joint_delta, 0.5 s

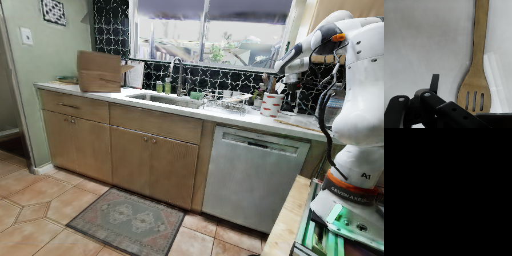R joints -31 20 -30 -93 -4 106 -66, 555 295 112, 5 -28 -96, -99 -12 -2, 87. Camera -715 111 284, 73 59 -33, 65 -75 10

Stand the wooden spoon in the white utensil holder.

R497508506516543492538499
